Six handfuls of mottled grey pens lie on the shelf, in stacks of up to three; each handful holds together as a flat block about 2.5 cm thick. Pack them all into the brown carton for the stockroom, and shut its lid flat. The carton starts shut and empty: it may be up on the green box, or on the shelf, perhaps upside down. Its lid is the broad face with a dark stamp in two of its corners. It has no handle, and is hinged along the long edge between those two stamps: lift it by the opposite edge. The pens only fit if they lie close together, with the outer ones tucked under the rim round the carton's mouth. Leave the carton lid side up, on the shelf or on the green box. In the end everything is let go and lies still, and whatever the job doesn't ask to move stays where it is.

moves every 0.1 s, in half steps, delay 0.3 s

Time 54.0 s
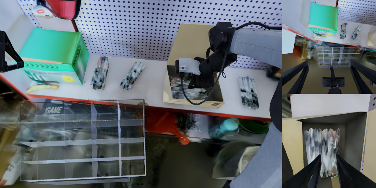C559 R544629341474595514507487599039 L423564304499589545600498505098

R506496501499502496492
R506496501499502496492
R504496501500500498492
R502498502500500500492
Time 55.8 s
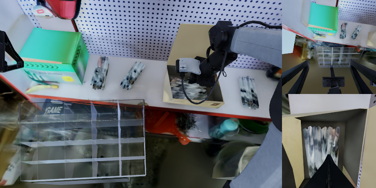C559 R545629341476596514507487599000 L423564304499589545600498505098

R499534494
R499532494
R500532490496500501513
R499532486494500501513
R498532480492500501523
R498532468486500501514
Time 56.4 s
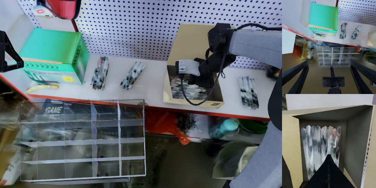C559 R545631341476596514507487599002 L423564304499589545600498505098

R497534462484500501521
R496534456480500502514
R497536452478500502521
R498538447476500500515
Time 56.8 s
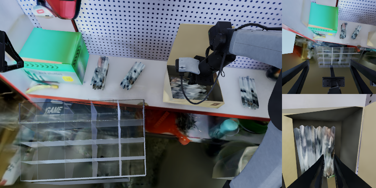C559 R545630345476595520507481598032 L423564304499589545600498505098

R497538454480500500508
R499536462484500501500
R499536462484500501500
R499536462484500499500
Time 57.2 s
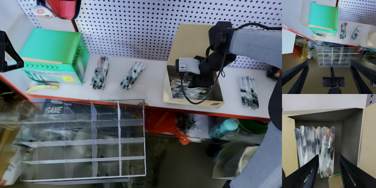C559 R545630343476595518507483598051 L423564304499589545600498505098

R499536462484500501500
R499536462484500501500
R499536462484500501500
R499536462484500501500
R499536462484500501500
R499536462484500499500
R499536462484500499500
R499536462484500501500
R499536462484500501500
R499536462484500501500
R499536462484500499500
R500500500500500500500
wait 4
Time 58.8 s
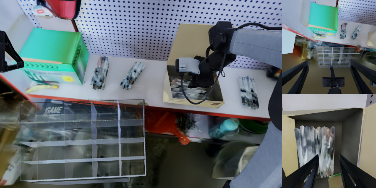C559 R545630343476595518507484598051 L423564304499589545600498505098

R500496488496500501495
R500490478494500501495
R498490470486500501492
R498490468480500502492
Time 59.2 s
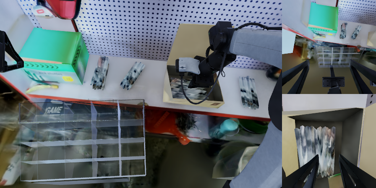C559 R545630343476595518507484598051 L423564304499589545600498505098

R499492464474500501492
R498496470474500501492
R498512470478500500492
R499522472484500501492
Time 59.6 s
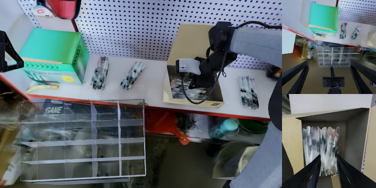C559 R545629340476596512507489599040 L423564304499589545600498505098

R498524480490500500492
R499528484494500501492
R499526486494500501492
R500522488496500501495
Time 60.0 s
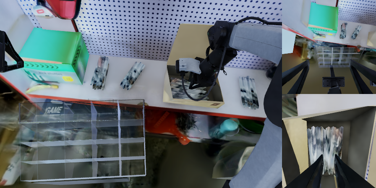C559 R545629338475597505507497600028 L423564304499589545600498505098

R499516494498500500510
R499512496498500500512
R499512496498500500520
R500512498498500500514
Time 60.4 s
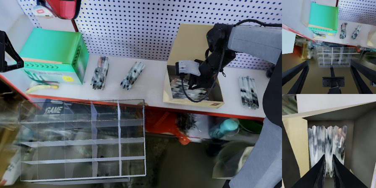C559 R545631337475597503507499600022 L423564304499589545600498505098

R500512498498500500520
R499512492494500501514
R500514488492500500520
R499514484490500500513
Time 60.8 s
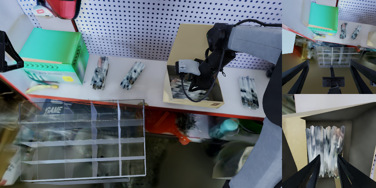C559 R545631339475597505507497600046 L423564304499589545600498505098

R498514480488500500507
R499514486490500500500
R499514486492500500500
R499514486490500500500
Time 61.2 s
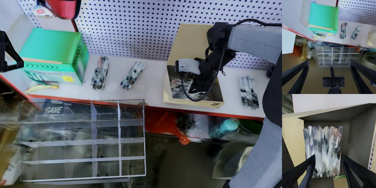C559 R545631340475597506508496600068 L423564304499589545600498505098

R499514486492500500500
R499514486492500500500
R500512488494500501500
R500512488494500501500
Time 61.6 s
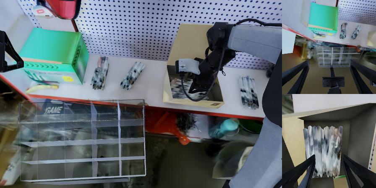C559 R545631339475597505508496600068 L423564304499589545600498505098

R500512488494500501500
R500512488494500501500
R500512488494500501500
R500512488494500501500
R500512488494500501500
R500512488494500501500
R500512488494500501500
R499498486494500499495
R499482484492500500495
R498478470487500496492
R499476460482500491492
R497474454480500490492
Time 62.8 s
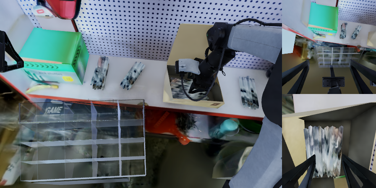C559 R545631339475597504508498600065 L423564304499589545600498505098

R496472448475500486492
R498472447475500486492
R499472449475500486492
R500480457477502488492
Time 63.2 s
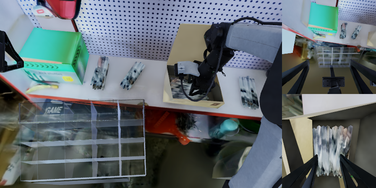C559 R544631334478598495506507600054 L423564304499589545600498505098

R500486457473502489492
R501486463476502492492
R500486467481502495492
R501492471487504498492
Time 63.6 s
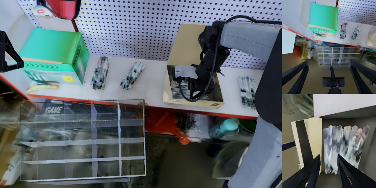C559 R544630328485598484506517598042 L423564304499589545600498505098

R500498476489502498492
R500504478492502500492
R500510480494502499492
R500516480494502499492
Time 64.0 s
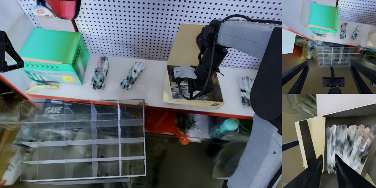C559 R544630326487597479506522597029 L423564304499589545600498505098

R500522478492502500492
R500520476492502500492
R499520474490502500492
R500522478492502501494
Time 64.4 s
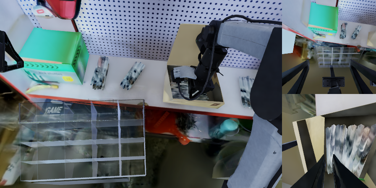C559 R544631327487597480507521598019 L423564304499589545600498505098

R501524482496502501495
R501526486498502502495
R500526492503502504495
R501526496503502506500
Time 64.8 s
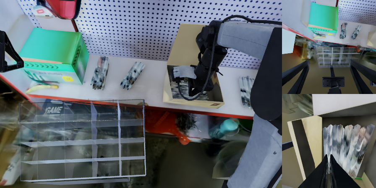C559 R544631329487598483507518598007 L423564304499589545600498505098

R501526506507502505500
R501526514511502506500
R500526522515502505506
R500528533520502507500
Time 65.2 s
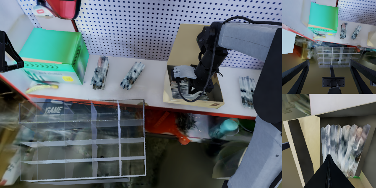C559 R544631329487598486507515599000 L423564304499589545600498505098

R500528541523502506500
R499528537521500504500
R501528536519500505500
R501528536517500503500
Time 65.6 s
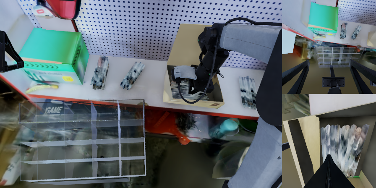C559 R544631329485598489507512599000 L423564304499589545600498505098

R501528536517500503500
R501528536517500503500
R501528536517500503500
R501528536517500503500
R501528536517500503500
R501528536517500503500
R501528536517500503500
R501528536517500503500
R499528537517500503500
R501528536517500503500
R501528536517500503500
R501528536517500503500
R500500500500500500500
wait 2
R503502504
R503490507506502499500
R506478509510502498500
R505478517522502496500
R507480527533502494500
R507480535545502492500
R506480544551502490500
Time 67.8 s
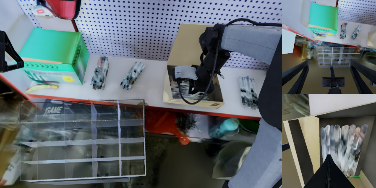C559 R544631329484598491508511599000 L423564304499589545600498505098

R508480551555502490500
R507480560559504489500
R508480566557504489500
R509480568553504490500
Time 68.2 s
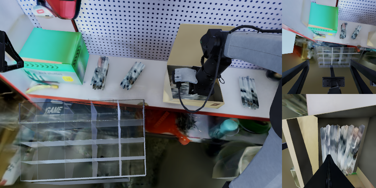C559 R544631329486599503507498600000 L423564304499589545600498505098

R509480568543504492500
R508480566538504495500
R508484566534504496500
R507488560532504496500
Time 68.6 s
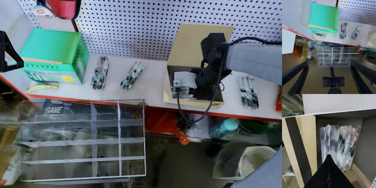C559 R544631330489598516506484599000 L423564304499589545600498505098

R506494552528504497500
R507498550526504497500
R507502550526504497500
R505506550524504498500
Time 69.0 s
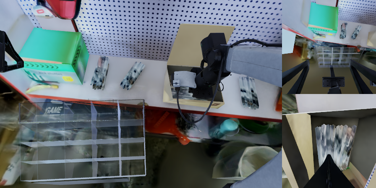C559 R544631332491597521507480598000 L423564304499589545600498505098

R505506550524504498500
R505506550524504498500
R507506546524504498500
R506506542522504498500
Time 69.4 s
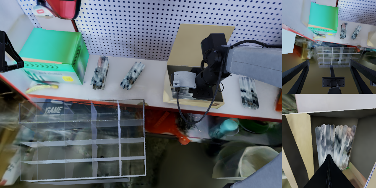C559 R544631332491597522507479598000 L423564304499589545600498505098

R505506538522504498500
R504508534520504498500
R504508532516504497500
R504510530512504498500
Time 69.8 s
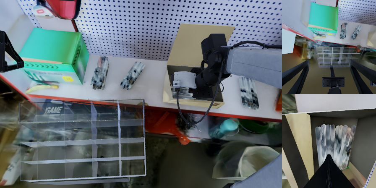C559 R544631332491597523507478597000 L423564304499589545600498505098

R505510528510504498500
R505512526508504499500
R504512524506504499500
R504514524504504499500
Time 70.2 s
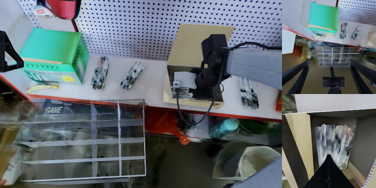C559 R544631332491597524507477597000 L423564304499589545600498505098

R504516522504504499500
R504516522502504500500
R504516522500504500500
R504518520500504498500
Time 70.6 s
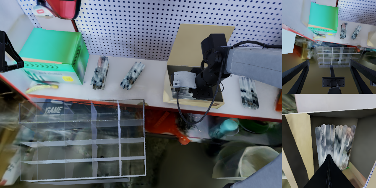C559 R544631332491597522507479597000 L423564304499589545600498505098

R504518520500504500500
R506520519500504500500
R504520520
R505520517
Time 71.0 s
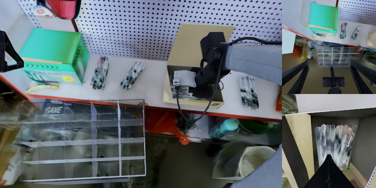C559 R544631332491598518507482598000 L423564304499589545600498505098

R506520519506502499500
R506520519506502499500
R506520519506504499500
R506520519506504499500
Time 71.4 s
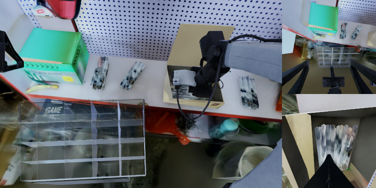C559 R544631332491598516507485599000 L423564304499589545600498505098

R506520519506504499500
R506520519506504499500
R506520519506504499500
R506520519506502499500
R506520519506502499500
R506520519506502499500
R506520519506504499500
R506520519508504499500
R506520519508504499500
R505506513506502499500
R504494509506502499500
R505486517510504498514
R505478526512504498509
R508478541515504495517
R508478551517504493511
R508476562519504492518
R508478566521504492511
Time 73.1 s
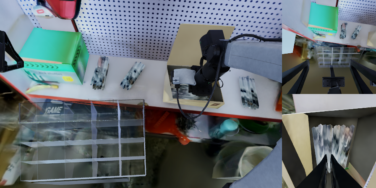C559 R545631333491598518507483598013 L423564304499589545600498505098

R507478560521504494506
R508480551522504496500
R505486548522504498500
R505492548522504498500
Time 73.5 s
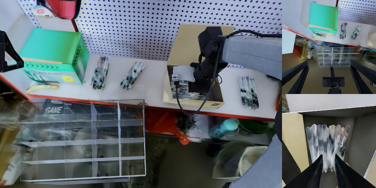C559 R545630336493598518507483598032 L423564304499589545600498505098

R505498548522504498500
R505504548522504498500
R505510548522504498500
R505514548522504498500
R505514548522504498500
R505514548522504498500
R506514544522504498500
R505514540522504498500
R505514536522504498500
R504514530520504498500
R505514528518504497500
R504516522518504497500
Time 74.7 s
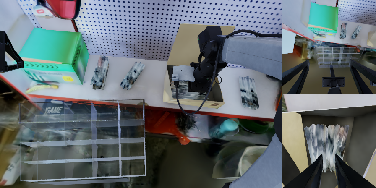C559 R545631336494598519507482598032 L423564304499589545600498505098

R503516518516504497500
R503516514514502497500
R502516510512502498500
R503516506510502498500
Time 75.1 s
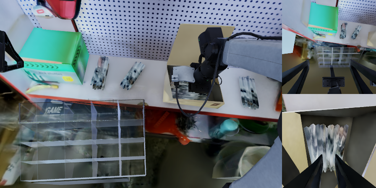C559 R545630336494597522507479597032 L423564304499589545600498505098

R502518502508502499500
R502518498506502499500
R502518498
R502518498
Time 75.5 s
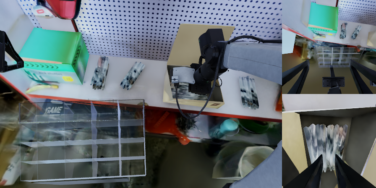C559 R545630336494597525507476597032 L423564304499589545600498505098

R502518498
R502518498
R502518498
R502518498
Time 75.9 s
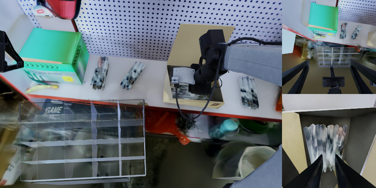C559 R545630336494596526507474596032 L423564304499589545600498505098

R502518498
R502518498
R502518498
R502518498
R502518498
R502518498
R502518498
R502518498
R502518498
R504504499
R505488503
R506486519504502497500
R505482540508502499500
R506484554510502498495
R506484566514502497495
R508484564518502499500
R506482554520502498500
R505490538518502499500
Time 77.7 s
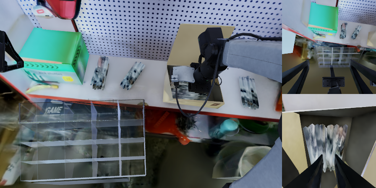C559 R545630337495597522507478597029 L423564304499589545600498505098

R506496529516502499500
R506504529514502499500
R506510529514502499500
R506516529514502499500
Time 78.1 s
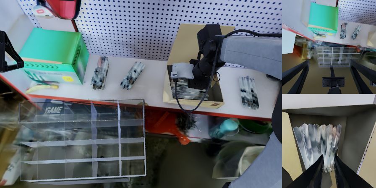C559 R545630341495597524507476597028 L423564304499589545600498505098

R506522529514502499500
R505522528514502499500
R505520528514502499500
R505520526514502499500
R504520522512502500500
R504520520512502500506
R503520516512502500506
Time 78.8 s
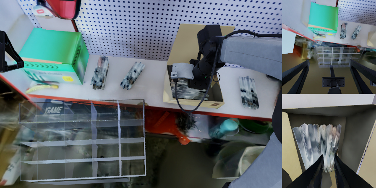C559 R545630341495597525507476597028 L423564304499589545600498505098

R504520511510502500508
R503522506508502500500
R502522502506502501506
R504522497
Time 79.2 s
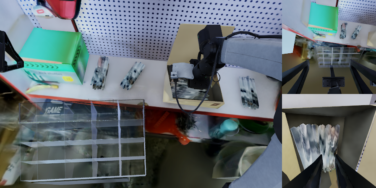C559 R545630342496596527507473596034 L423564304499589545600498505098

R503524493
R504524487
R503524485
R503524483
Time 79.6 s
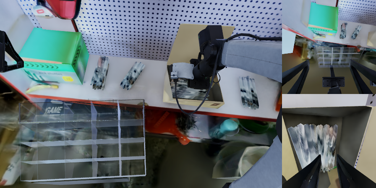C559 R545630343496595531507470595040 L423564304499589545600498505098

R503524481
R502524479
R502524477
R501524473494502499500
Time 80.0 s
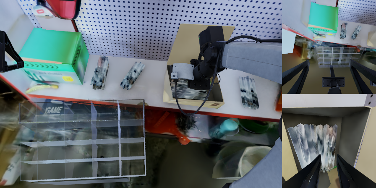C559 R545630343495594533507467594040 L423564304499589545600498505098

R501524473492502500500
R501524473492502500500
R501524473492502500500
R501524475492502500500
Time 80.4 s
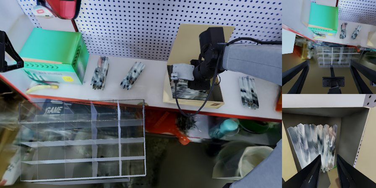C559 R545629343495594535507466594040 L423564304499589545600498505098

R501524475490502500500
R501524473490502500500
R501524473489502498500
R501524475490502500500
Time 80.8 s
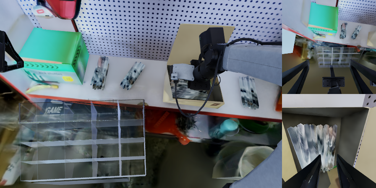C559 R545629343495594535507465593040 L423564304499589545600498505098

R501524475490502500500
R501524475490502500500
R501524475490502500500
R501524475490502500500
R501524473490502500500
R501524473490502500500
R501524475490502500500
R503508481494502499500
R502490487498502500500
R503478485492502500495
R503466481486502501495
R501464473472502503492
R500460476466502504492
R497460474463502507492
R495462464457502508492
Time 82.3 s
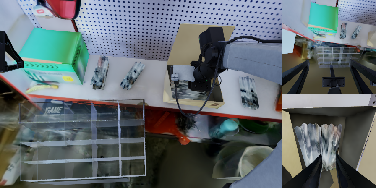C559 R545629339496596528507473596035 L423564304499589545600498505098

R493468454455502510492
R493470452453502511492
R495478450457502510492
R495482452461502509492
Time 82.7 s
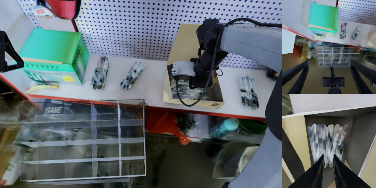C559 R545627336495600507507494600023 L423564304499589545600498505098

R497490454467502508493
R497492460471502508495
R497496474483502507495
R497496486493502507495
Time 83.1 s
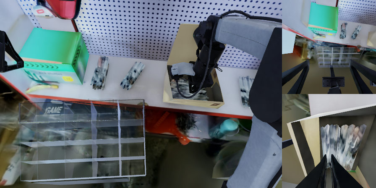C559 R544629330493598483507518598011 L423564304499589545600498505098

R497488496501502506500
R498486498503502506500
R498484500505502505500
R498484502505502505500
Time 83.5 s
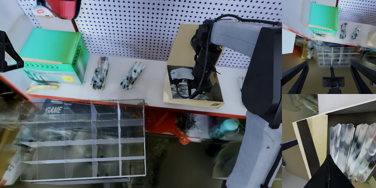C559 R544631325493595471507529595000 L423564304499589545600498505098

R499482504505502505506
R497482507505502507500
R499482504505502505500
R499482506507500505500
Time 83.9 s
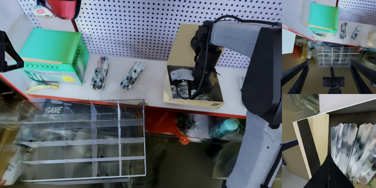C559 R544632324493595470507530595000 L423564304499589545600498505098

R499484504507500503500
R499484504
R499488504
R500494502
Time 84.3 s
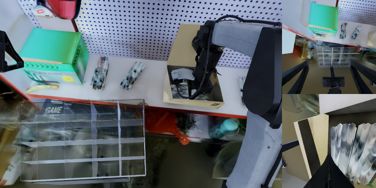C559 R544631324490595471508530595000 L423564304499589545600498505098

hold
hold
hold
R501508496
